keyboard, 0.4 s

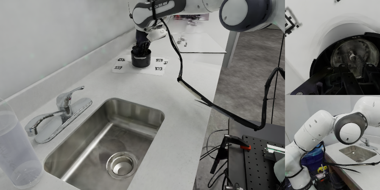R -13 422 963, -11 99 8, -60 -1 -80, 22. Camera 460, 0 57 82, 100 0 0

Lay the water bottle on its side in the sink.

> r53 s2
